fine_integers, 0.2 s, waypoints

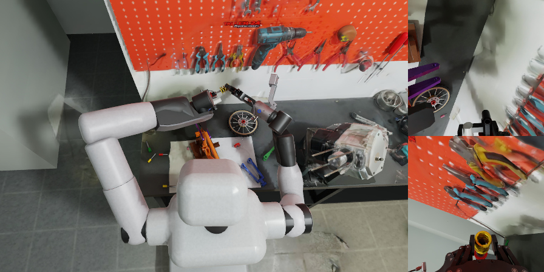R 548 -100 324, 71 70 -6, 27 -35 -90, 28. L 518 -22 287, 64 -21 -74, 75 39 53, 50. Camera -117 42 1152, 47 -3 -88, -5 -100 1
54827,-10035,32430,-16974,2855,-9428,2785,51775,-2234,28699,14115,19754,2788,5035

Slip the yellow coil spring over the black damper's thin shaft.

54626,-9272,32103,-16952,2854,-9425,1387,51777,-2232,28700,14118,19760,2782,3703
